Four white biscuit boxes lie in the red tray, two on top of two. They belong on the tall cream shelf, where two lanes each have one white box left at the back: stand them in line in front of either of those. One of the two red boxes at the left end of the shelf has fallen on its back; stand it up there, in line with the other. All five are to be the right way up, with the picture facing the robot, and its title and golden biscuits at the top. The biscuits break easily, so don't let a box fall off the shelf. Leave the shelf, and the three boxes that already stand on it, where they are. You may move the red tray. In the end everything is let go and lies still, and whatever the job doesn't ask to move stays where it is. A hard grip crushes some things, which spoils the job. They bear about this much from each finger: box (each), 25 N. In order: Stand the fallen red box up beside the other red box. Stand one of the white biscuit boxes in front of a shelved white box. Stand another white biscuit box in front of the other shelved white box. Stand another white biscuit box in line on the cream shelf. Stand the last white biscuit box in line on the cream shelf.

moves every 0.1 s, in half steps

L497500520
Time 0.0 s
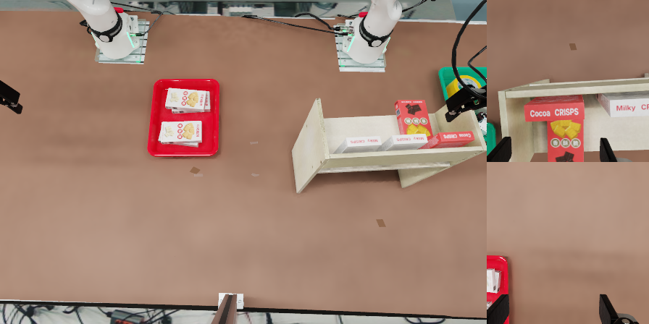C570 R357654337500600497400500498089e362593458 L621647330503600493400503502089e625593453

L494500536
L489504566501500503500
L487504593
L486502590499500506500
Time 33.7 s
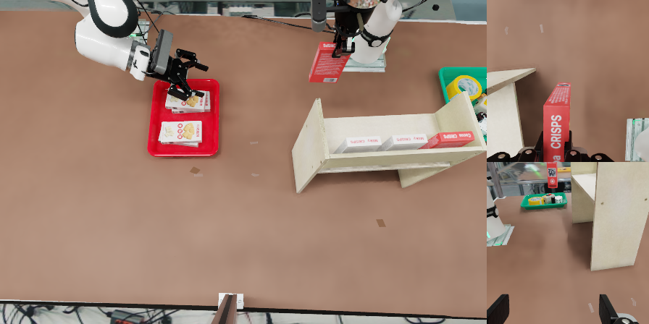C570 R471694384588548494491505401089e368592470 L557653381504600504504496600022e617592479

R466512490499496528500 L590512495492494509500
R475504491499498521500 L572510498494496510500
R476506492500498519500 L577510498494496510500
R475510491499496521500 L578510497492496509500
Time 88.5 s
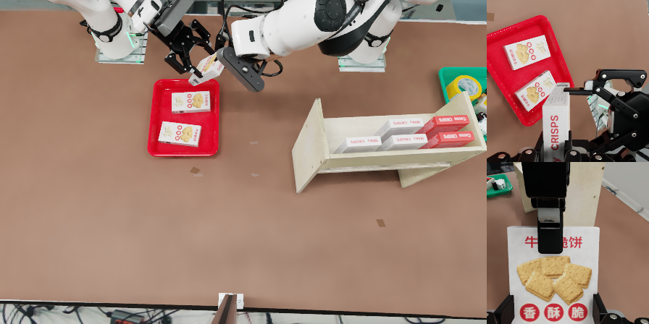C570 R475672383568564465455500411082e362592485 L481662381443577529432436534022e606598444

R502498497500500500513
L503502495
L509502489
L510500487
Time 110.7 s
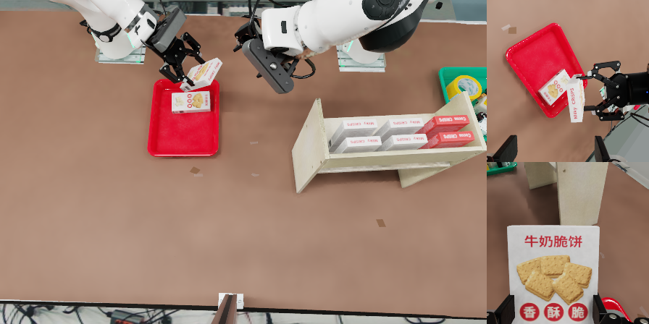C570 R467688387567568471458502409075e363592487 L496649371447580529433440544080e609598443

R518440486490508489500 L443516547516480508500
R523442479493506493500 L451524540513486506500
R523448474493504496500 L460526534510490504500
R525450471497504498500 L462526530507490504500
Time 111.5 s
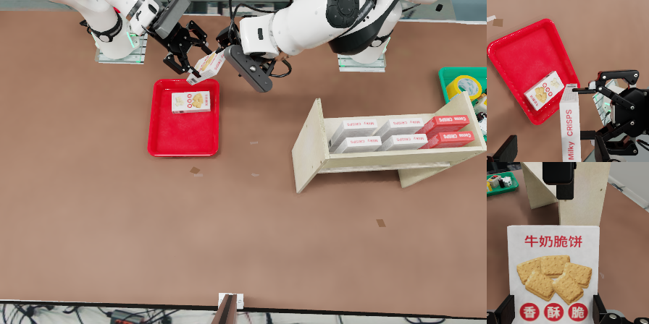C570 R473676386570564468457502410075e362593488 L486660378445578528432438538080e607598445

R510478473 L473506514507494504500
R510480473 L473506514508494503500
R510482473 L473506514510494504500
R511482474 L473506514510494504500
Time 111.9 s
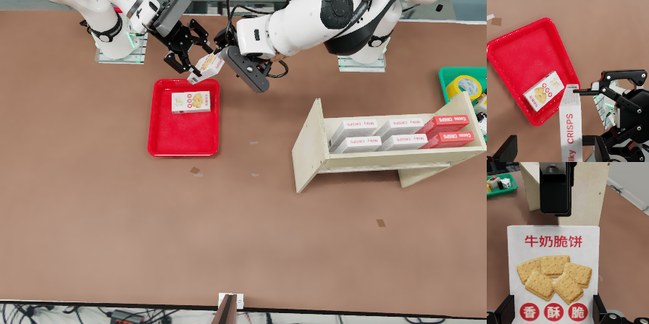C570 R474674385570564467457501410075e362593488 L485662379445578528431438538080e606598445

R511482474 L471506512510494504500
R510486476 L475502510507494504500
R508490476 L478496510507494504500
R507494478 L480492509508494503500
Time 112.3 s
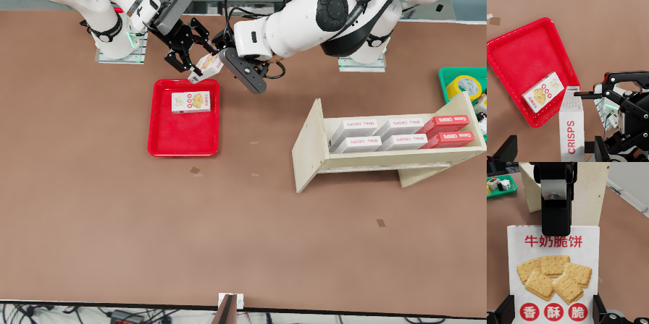C570 R475673385570564467456501410075e363593489 L483663379444578528431438538080e606598445

R504494479 L483490508510494504500
R506496480 L484490507510494504500
R507500485 L484490507510496504500
R506504490 L487492506506496501500
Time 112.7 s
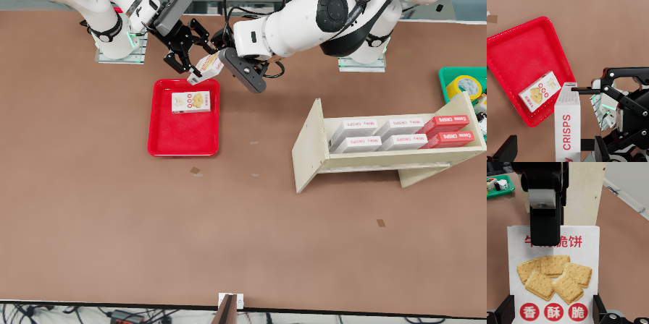C570 R475672383569564466456501410075e364593488 L482663380443577528432436536080e606598445

R505506496 L489494503
R503504499 L493496500
L495496497
L497496493
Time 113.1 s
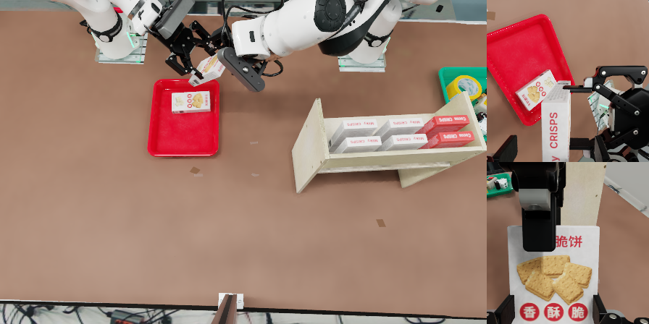C570 R476673382569565467456501410075e365592487 L482663381443577529431436534080e606598445

R497496501 L499496494
L498498496
hold
hold
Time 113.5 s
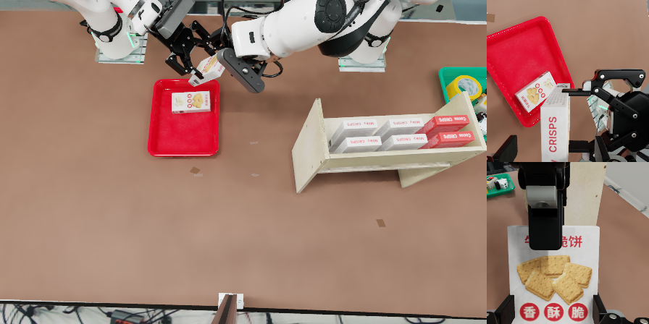C570 R476673382569565467456501410075e365592487 L481662380442577529431436534080e605598444

hold
hold
hold
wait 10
R498502503
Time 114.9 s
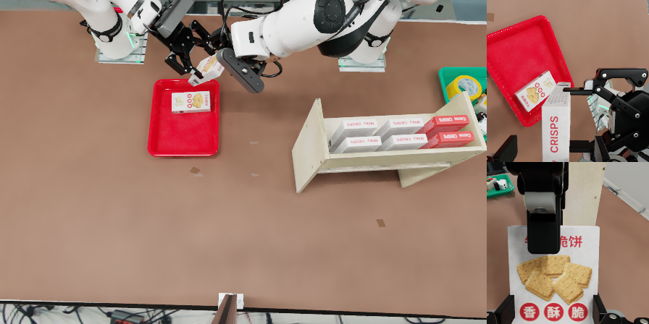C570 R476672382569564466456501410075e364593487 L481662380443577529431436534080e605599444

R498504503
R498504503
R498504503 L503500499500500500460
R498504503 L503500499500500500460
R498502503 L503500499500500500460
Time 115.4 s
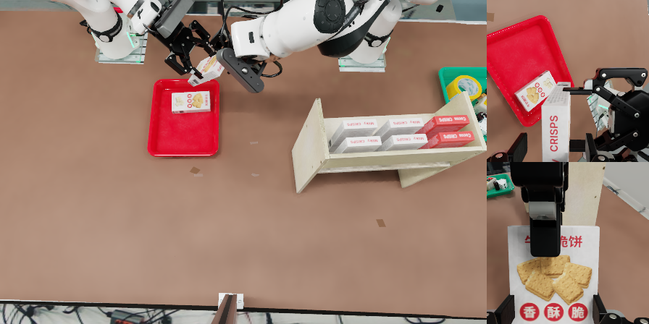C570 R475672382569564467456501410075e364593487 L481662380443577529431436534055e605599444

R501502503 L503500499500500500460
L503500499500500500474
L503500499500500500484
hold
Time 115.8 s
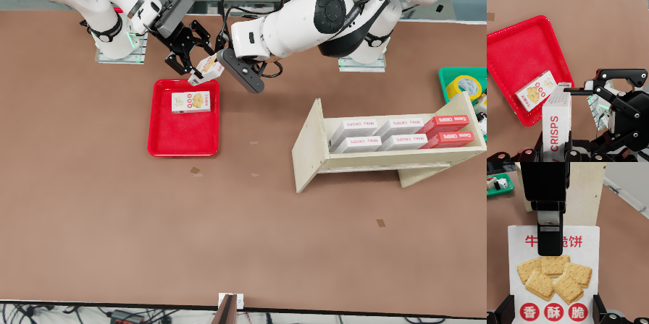C570 R475672382569564467456501410076e364593487 L481662380443577529431436534022e605599444

hold
hold
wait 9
L500500500499500502518
L500500500499500502518
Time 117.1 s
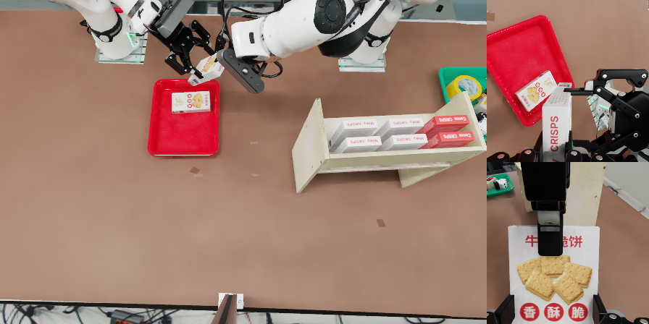C570 R475672382569564467456501410076e364593487 L481662380443577529431436534029e605599444

L500500500499500502516
L498500503
L496500507
L496500507
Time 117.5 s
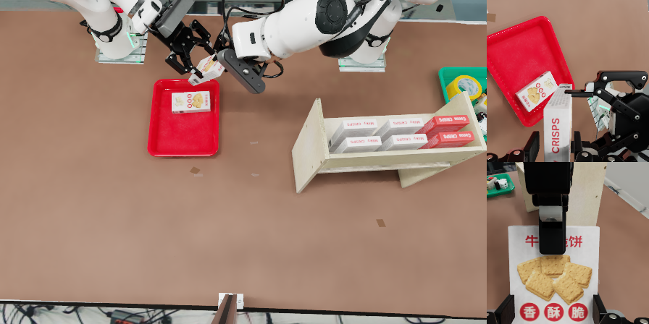C570 R476672382569564467456501410076e364593487 L481662380443577529431436534039e605598444

L497500505
hold
hold
hold
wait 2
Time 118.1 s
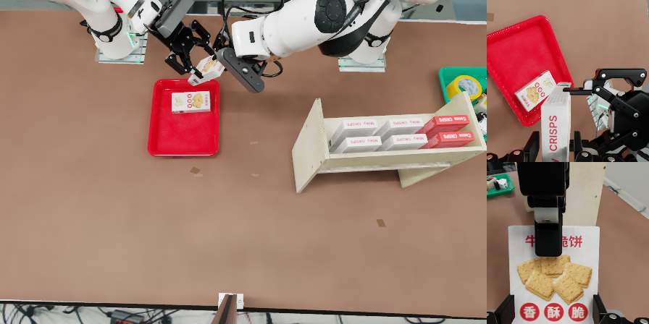C570 R475672382569564467456501410076e364593487 L481662380442576529432435534039e605598444

hold
hold
hold
hold
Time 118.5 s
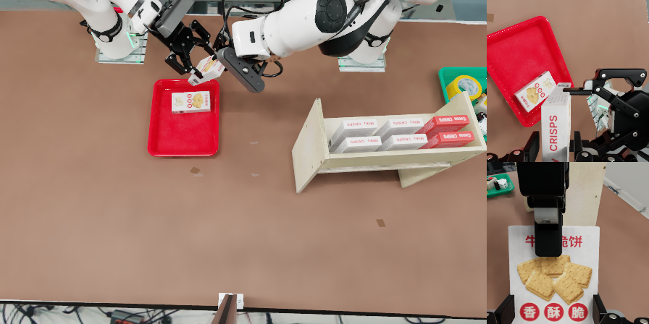C570 R475672382569564467456501410076e364593487 L481662380442576529432435534039e606598444

L501500498500500500482
L501500498500500500482
L501500498500500500483
hold
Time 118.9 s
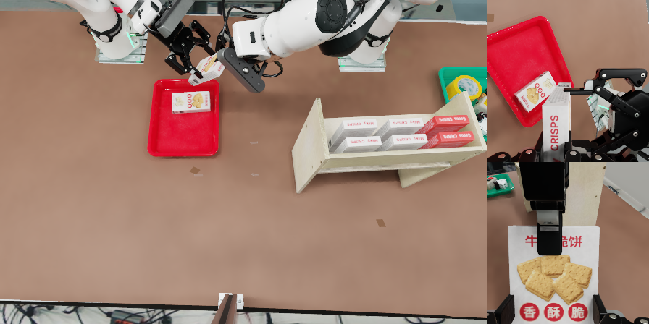C570 R475672382569564467456501410076e364593487 L481662380442576529432435534021e606598444

hold
hold
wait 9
R500500500498500499514
R500500500498500499514
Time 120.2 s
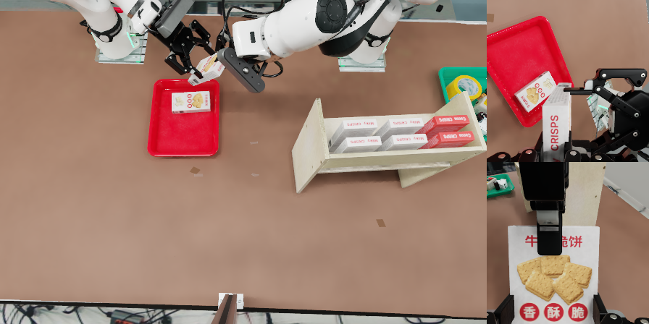C570 R475672382569564467456501410082e364593487 L481662380442576529432435534021e606598444

R500500500498500499513
hold
hold
L498500503
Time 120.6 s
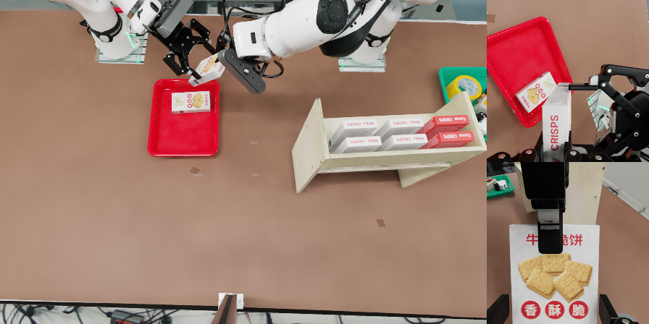C570 R475672382569564466456501410089e364593487 L482662380442576529432435534021e606598444

L498500503
L498500503
hold
hold
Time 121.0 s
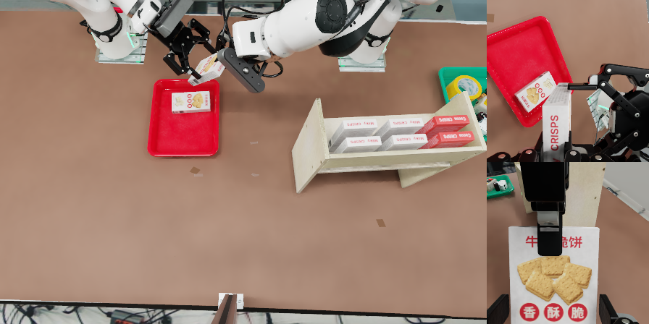C570 R475672382569564466456500410089e364593487 L481662380442576529432435534021e606598444

R490492505
R480484509
R463470517 L510482495499504497500
R446460525 L521464489496508495500
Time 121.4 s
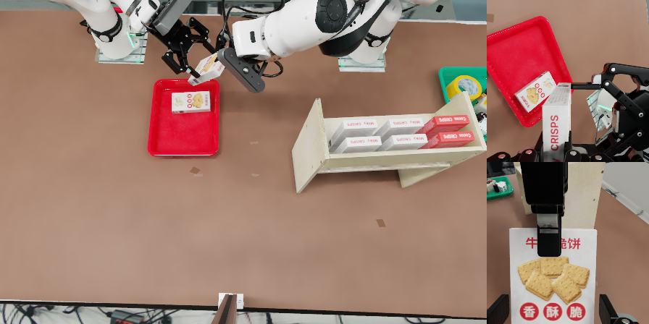C570 R474670382570563465455500410089e363593489 L481662380442576529432435535021e606598445

R431468539505496508500 L548454488491516492500
R421482547507492516500 L573452482486522489500
R426494543507494516500 L575462481486522489500
R436514535507494519500 L586478483484522488500
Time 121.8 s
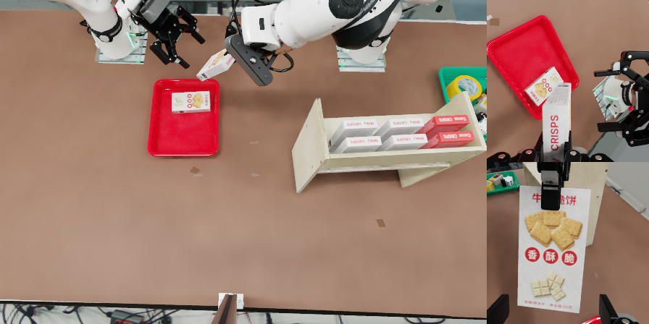C570 R467666387568566468459499409089e358596499 L489655379447579530434439545021e608597446

R447532528508492521500 L593494487482524487500
R456546522508492524500 L601504490482528484500
R465538514506494520500 L580508493485520486500
R470542510506496520500 L584512494485520486500
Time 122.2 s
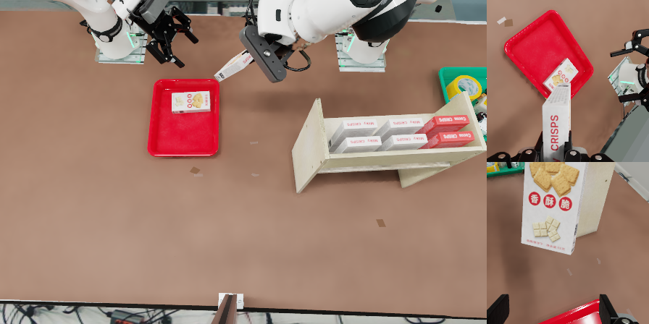C570 R462671390564571472464497407089e357597502 L501653378454584529438446557021e610596449

R472546511508494521500 L592514496483522485500
R471552512508492524500 L608516497482526484500
R476542508506496520500 L586512498487518487500
R477546507508496521500 L591510498485518486500
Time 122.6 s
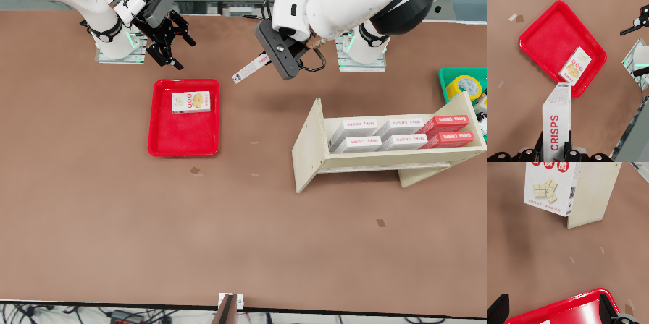C570 R460676392560576476468495405089e358597503 L512654377461588528443453567021e613594452

R477552507507494523500 L595512498483522485500
R476560508507492526500 L610512498482526484500
R482550503508496521500 L588510499485518486500
R482552503510496522500 L591510498485518486500
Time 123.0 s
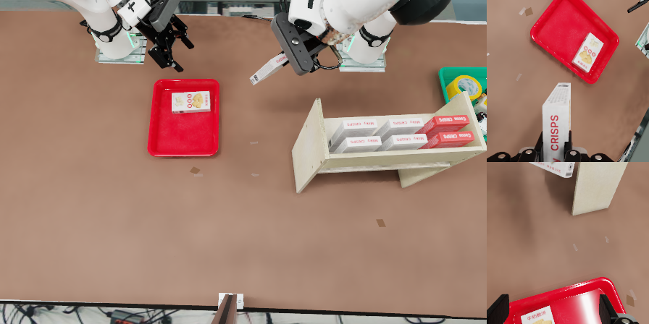C570 R458681394555581479473493404089e359597502 L523654377468591525449461576021e615593457

R480556502510494522500 L597510499483520485500
R479562503510494525500 L610512498483524482500
R481550500508496521500 L588510499486518484500
R481552500510496522500 L591508498485520486500
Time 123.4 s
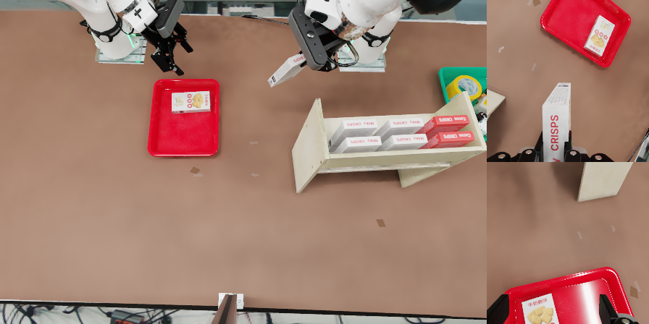C570 R456687396550585482477493403089e361596501 L535654376474594521455469584021e618592462

R480554502508494524500 L595510498483522485500
R479560503509492527500 L610510498482526484500
R483548501508496521500 L588508499485518486500
R483550501510496522500 L593506499485518486500
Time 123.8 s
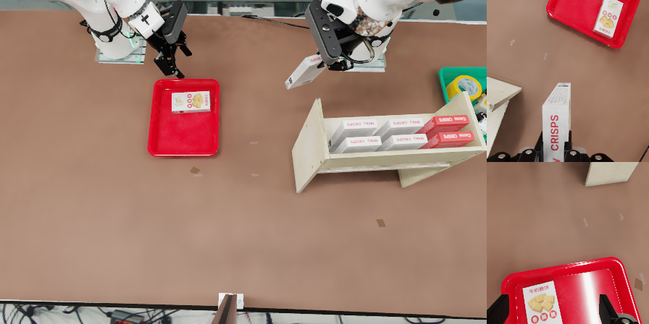C570 R455694397544589485482492402089e363595498 L546655376480597516464478591021e620592467

R481552500510496522500 L597508499483520485500
R477558502510494525500 L611510496483524482500
R482548498508496521500 L589508497485518486500
R484548499508496521500 L592506496485518486500
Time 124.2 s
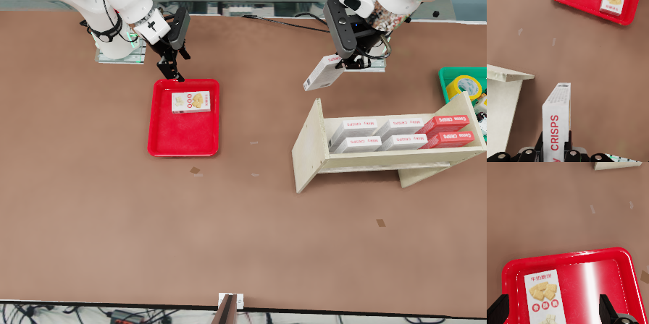C570 R453700399537592488487493401089e365595496 L558655376487598511473485595021e623592473

R483550501508494524500 L596506494483518485500
R480554502508494524500 L606508489481522486500
R484546499508496521500 L587508489484516488500
R484548499508496521500 L589508485486514489500
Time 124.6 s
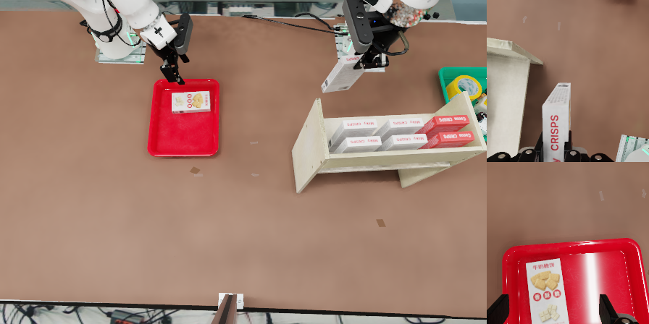C570 R451706400530595491492493401089e367594493 L570656375492599507482492598021e625592479

R484550499510494522500 L594508481484514488500
R483556501510494525500 L602508477484516488500
R487546499509496520500 L584508479486512489500
R488548497508496521500 L580508467487510490500
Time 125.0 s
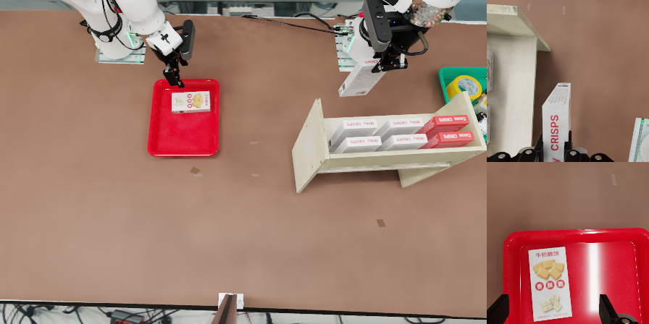C570 R448712402523597493497494400089e370593489 L582657373495600502489497599021e627592483

R488552497508494521500 L579508453487510490500
R487558499508494524500 L583508439487510490500
R488566500508494524500 L569508420491508492500
R489570498508494524500 L549510406494506491500
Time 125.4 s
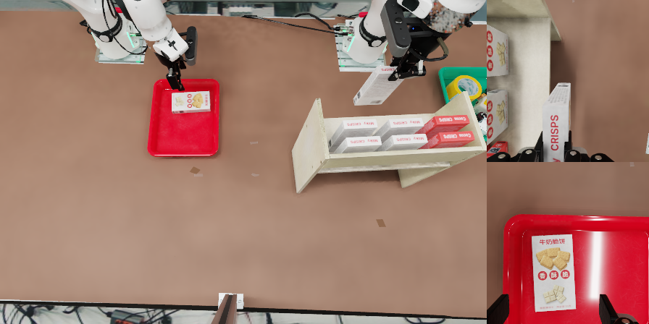C570 R446720404513599496502496400089e373593484 L591657366496600497494503600021e628592482

R490572496508492524500 L532512393495504492500
R498552492507496516500 L517508409498502492500
R501562491506496513500 L512512406500500493500
R499568490505496515500 L511512408501500491500
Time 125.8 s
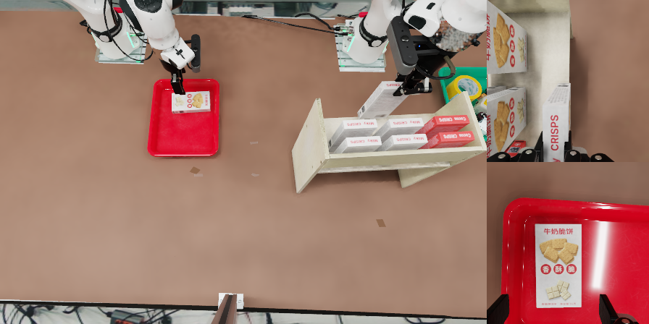C570 R444728405505600498507498400089e376592476 L593659356496600496494503600021e626592475

R499564490503498514500 L514510417500500493500
R505564492505500508500 L515512431500502493500
R509558489 L513512445498502492500
R507552488 L513512456498502492500
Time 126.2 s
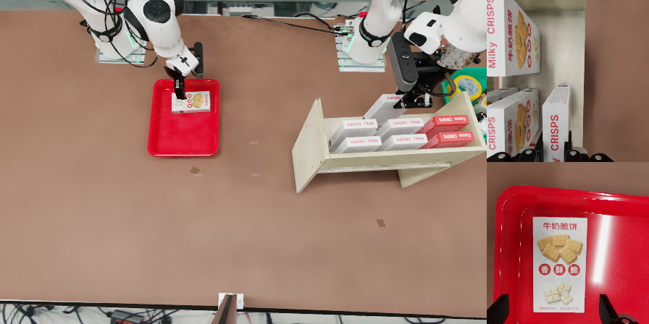C570 R443736405501600499508499400089e378593467 L593662350496600497494503600021e625591468

R507546488 L513510464498500492500
R506536490 L513506468498500492500
R506530490 L514504471497500493500
R506526490 L513504472497500493500
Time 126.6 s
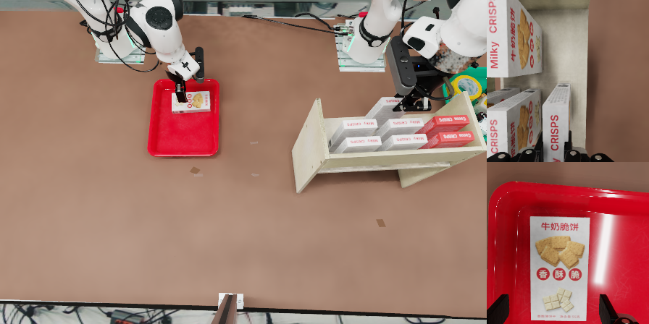C570 R443741405501600500508500400089e378594461 L593663348496600497495503600021e625591467

R506526487 L513506475497500493500
R505528489 L513508475498500492500
R505530489 L512510477500500493500
R505526489 L512510477500500493500
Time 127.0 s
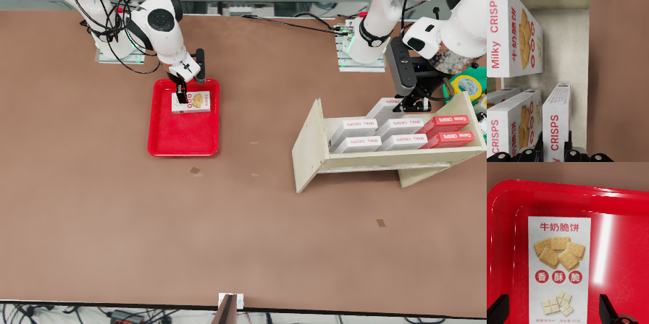C570 R443743405501600500509500400089e379594459 L593663348496600497494503600021e625591467

R505520489 L512508477500500493500
R504514486 L512506477497500493500
R504510486 L512504477497500493500
R504510486 L510502480499500494500
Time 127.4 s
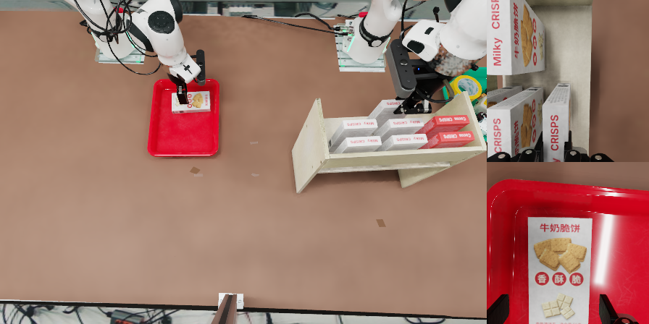C570 R444744405501600500508500400089e379595457 L594664347498600496495504600021e624591466

R503510488 L508502484
R502510489 L503502488
R504508493 L500502496
R502506497
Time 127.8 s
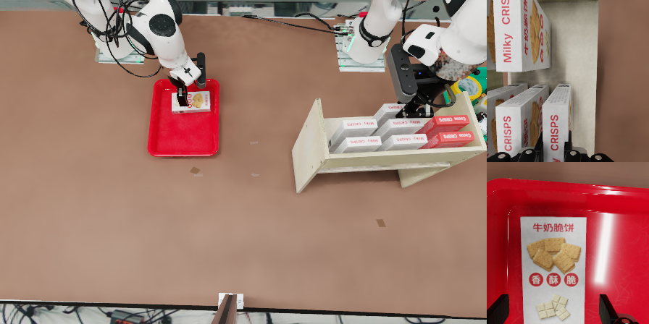C570 R444745404501600500507500400089e379595454 L595664345499600496495504600021e624592464

L500500504
L499500506
R499496502 L499500506
R499494502 L499500506
R499494502 L499500506
R499496502 L499500506
R497496501 L499500506
R497496501 L499500506
R497496501 L499500506
R497496501 L500500504
R497496501 L500500504
R496496500 L500500504
